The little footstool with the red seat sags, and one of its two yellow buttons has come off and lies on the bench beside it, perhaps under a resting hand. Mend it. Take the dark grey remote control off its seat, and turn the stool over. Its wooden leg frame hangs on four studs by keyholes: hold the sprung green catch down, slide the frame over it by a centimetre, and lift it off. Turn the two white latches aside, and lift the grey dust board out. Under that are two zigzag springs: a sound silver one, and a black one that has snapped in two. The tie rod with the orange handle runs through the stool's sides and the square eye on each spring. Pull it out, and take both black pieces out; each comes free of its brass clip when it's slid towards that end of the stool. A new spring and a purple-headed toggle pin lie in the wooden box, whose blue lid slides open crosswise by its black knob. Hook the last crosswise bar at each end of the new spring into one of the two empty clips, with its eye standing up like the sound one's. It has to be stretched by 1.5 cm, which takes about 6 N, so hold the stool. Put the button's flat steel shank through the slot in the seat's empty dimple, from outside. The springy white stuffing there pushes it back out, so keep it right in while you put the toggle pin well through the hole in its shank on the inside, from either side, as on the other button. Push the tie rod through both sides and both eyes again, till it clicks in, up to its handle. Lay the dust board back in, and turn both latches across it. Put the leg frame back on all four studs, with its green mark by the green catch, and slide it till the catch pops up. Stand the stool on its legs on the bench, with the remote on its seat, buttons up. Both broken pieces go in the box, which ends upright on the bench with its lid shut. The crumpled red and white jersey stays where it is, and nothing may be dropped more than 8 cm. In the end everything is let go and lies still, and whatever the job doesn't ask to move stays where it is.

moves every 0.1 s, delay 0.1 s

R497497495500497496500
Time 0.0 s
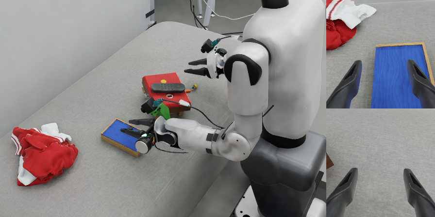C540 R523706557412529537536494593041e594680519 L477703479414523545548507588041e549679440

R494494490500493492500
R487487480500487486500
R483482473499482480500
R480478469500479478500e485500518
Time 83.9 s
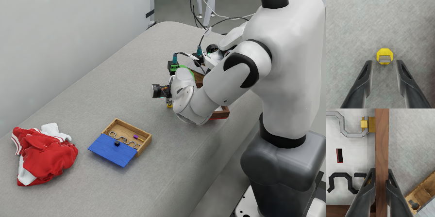C540 R535717544454589499478490597009e589657560 L509716524481585550597508523027e522671459

L506463492510501502509
L508457490514502504500
L506468492511501503500
L503481494506500501500
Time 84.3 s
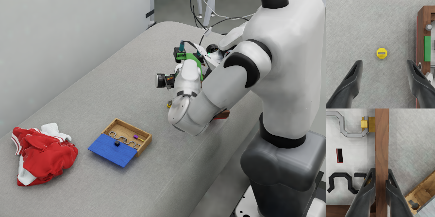C540 R535717544454589499478490597009e589657560 L512700521479575563597508523040e519671450

L501491497
hold
hold
hold
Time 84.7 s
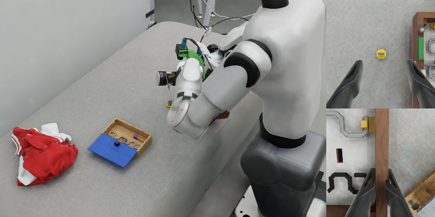C540 R535717544454589499478490597009e589657560 L513697520479572566597508523040e518671448

R501492499
R501485499
R490485495
R479487490
R469491486
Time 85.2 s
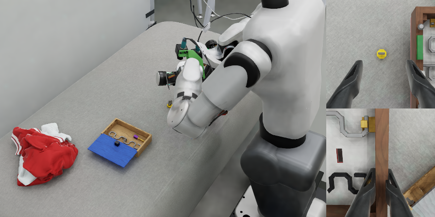C540 R532711542454589499478490597009e587656560 L513697520478572566597508523040e518671448

R463497485
R462498484499499500492
R463497484
R471498488
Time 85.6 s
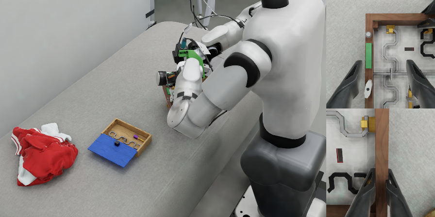C540 R517710536454589498478490597009e576660556 L513697520478572566597508523040e518671448

R479499490
R491500495
R498499498
hold
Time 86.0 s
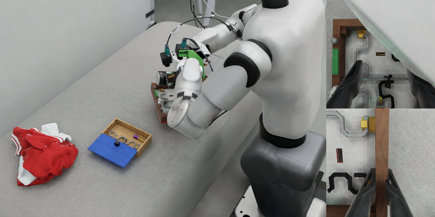C540 R510709533454589498477490597009e569661552 L513697520478572566597508523040e518671448

hold
R500504501501499500492
R500507503
R501506501
R501503500
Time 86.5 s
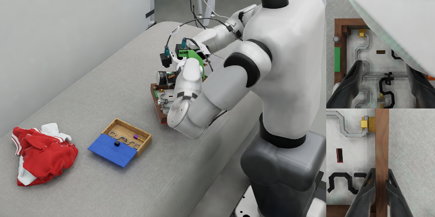C540 R509711533453589498477489597009e569661552 L513697520478572566597508523040e518671448

hold
hold
hold
L496502493500500500479
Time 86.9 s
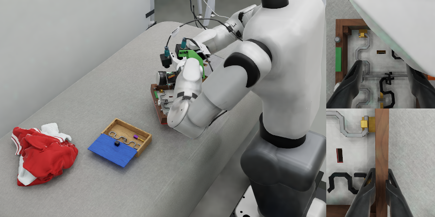C540 R509711534454589498477489597009e569661552 L513697520478572566597508523040e518671447

L492504485500500500479
L491504483500500500489
L491504483
L495503490
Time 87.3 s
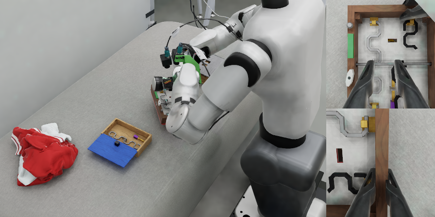C540 R509711533454589498476489597009e569661552 L510698515478572566597508523020e517670443

L499501497
hold
hold
R500501500
R500502500
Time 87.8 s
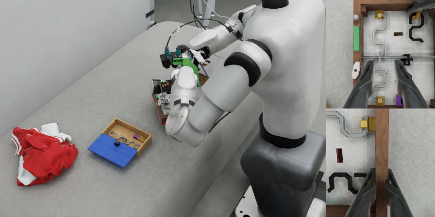C540 R509711533454589498476489597009e569661551 L509698512478572566597508523019e517670440

R500503500
R500503500
R500503499
R499503500
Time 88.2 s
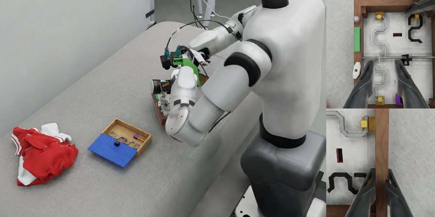C540 R509712533454589498476489597009e568662551 L509698512478572566597508523019e517670440

R499503500
R500503500
R500503500
R500503500
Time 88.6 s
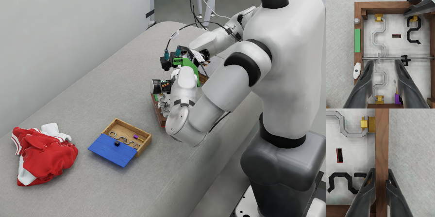C540 R509714533454589498476489597009e568662550 L509698513478572566597508523019e517670440

R500503500
R500503500
R500503500
R500503500
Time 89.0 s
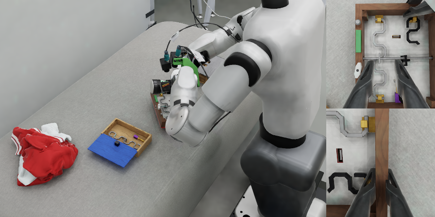C540 R509715533454589498476489597009e568663550 L509698513478572566597508523019e517670440

R499503500
R499503500
R500503500
R500503501
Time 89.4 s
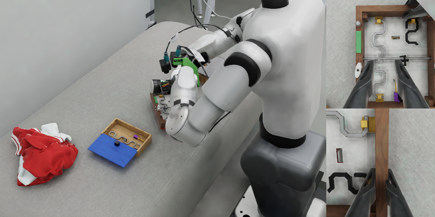C540 R509716533454589498476489597009e568663549 L509698513478572566597508523019e517670440

R500503500
R500503500
R500503500
R500502500
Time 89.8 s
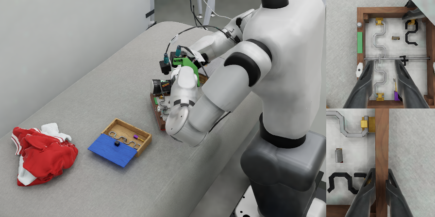C540 R509717534454589498476489597009e568663549 L509698513478572566597508523019e517670440

R499502500
R499503501
R500503501
R500500500
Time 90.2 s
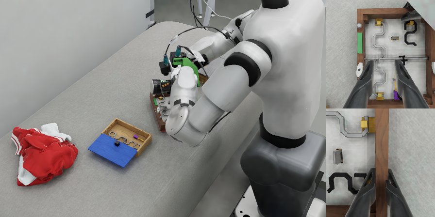C540 R509718534454589498476490597009e567664548 L509698513478572566597508523019e517670440

hold
hold
hold
R500500500500500500514
R500500500500500500511
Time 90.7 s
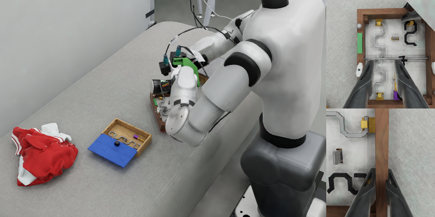C540 R509718534454589498476490597010e567664548 L509698513478572566597508523019e517670440

R500500500500500500507
hold
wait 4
R501493500
R502486499
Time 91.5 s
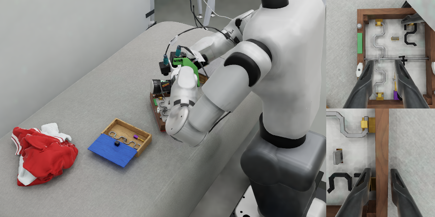C540 R509718533454589498476490597019e568664549 L509698513478572566597508523019e517670440

R513485490499500504500
R525487481498500507500
R537494475497499508500
R541498472497499509500
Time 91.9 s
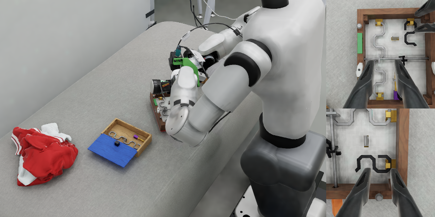C540 R516712528447585497477489597019e574663552 L509698513478572566597508523019e517670440

R531501479497499506500
R519501487498499504500e521509494
R509501494e514507494
R504502498
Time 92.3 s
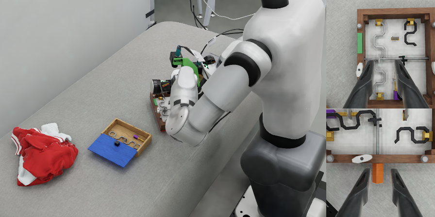C540 R527711520439579493476490597019e584666552 L509698513478572566597508523019e517670440

hold
hold
R502508502 L497506497497500499500
R504515503500499499500 L494511493494500499500
R503519502 L486522485488498497500
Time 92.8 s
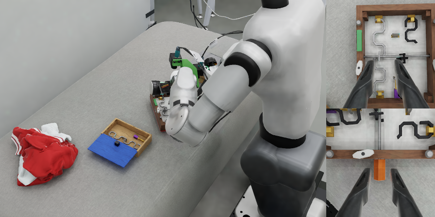C540 R527713520439579493476490597019e585667551 L508700512479574564597508523019e517670440

R501520501 L481531479484498495500
R499517500 L483528483486498497500
R497514499e500508490 L487523487489498498500
R498508499e502506492 L494519495494500498500
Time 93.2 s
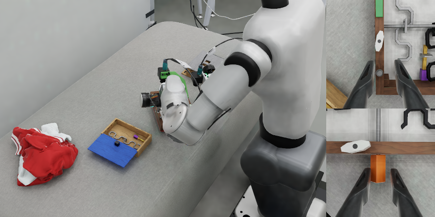C540 R527721521440579493475490596019e585669549 L502712504482586547597507524019e516669440

R500502500 L497516501
L499513503
L499512503
L499507502
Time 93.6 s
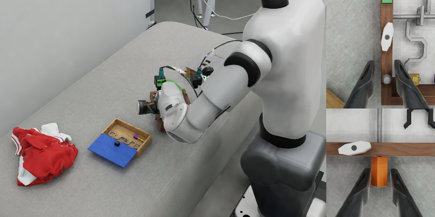C540 R527722521440580493475490596019e585670547 L500718504483588544597507524019e516670443

hold
hold
hold
R500500500500499500481 L500499501500500501480
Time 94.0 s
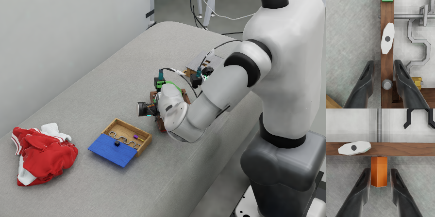C540 R527722521440580493475490596019e585670547 L500719504483588544597507524019e517670444

R500500500500499500481 L500500501500500501480
R500500500501500500489 L500500501500500500492
R500500500501500500489 L500500500500500500491
R500500500500500500489 L500500500500500500491
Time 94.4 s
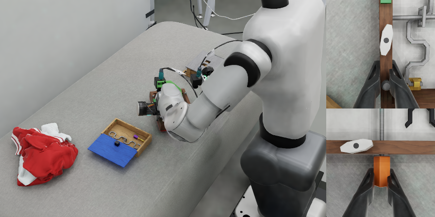C540 R527722521440580493475490596012e585670547 L500719504483588544597507524009e517670444

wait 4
R504501501
R507501502
R513501503
R516501504
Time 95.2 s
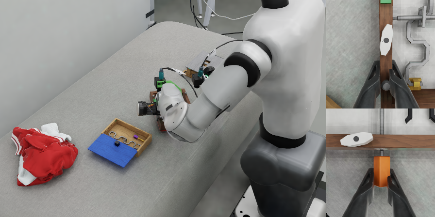C540 R529722521440579493475490596012e587670548 L500719504483588544597507524009e517670444

R524502507
R532502509
R535503509
R535503509
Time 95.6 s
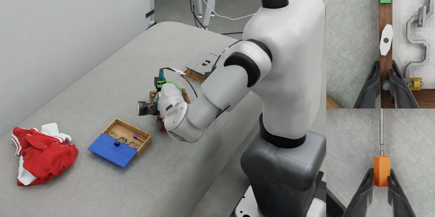C540 R540722524440579493475490596012e595667551 L500719504483588544597507524009e517670444

R536502509
R536502510e526487502
R528502508e521490500
R521502505
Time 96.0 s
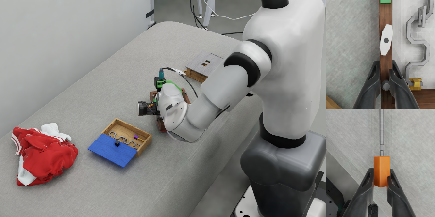C540 R554723528440579493475490596012e604662553 L500719504483588544597507524009e517670444

R511501502
R503500501
hold
hold
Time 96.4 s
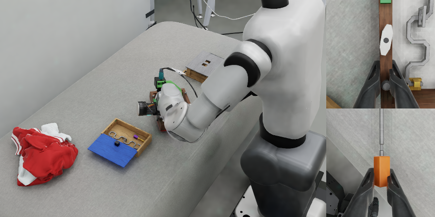C540 R558724529440580493475490596012e607660553 L500719504483588544597507524009e517670444

hold
L500500500500500500514
L500500500500500500510
L500500500500500500507
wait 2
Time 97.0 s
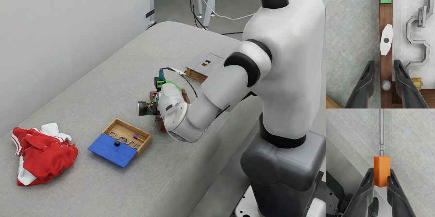C540 R558724529440580493475490596012e607660553 L500719504483588544597507524019e517670444

hold
L501494498
L501489497
L512487497499499500490
L523485497499499499490
L533493499499500499495
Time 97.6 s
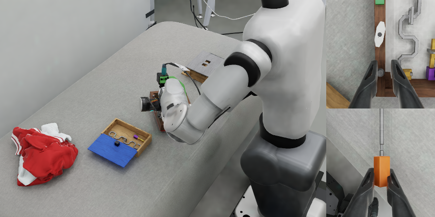C540 R558723529440580493475490596012e607660553 L503714504482588543597508525011e517670442

L537500501498500499500
L530502502
L519501501499501499500
L510501500
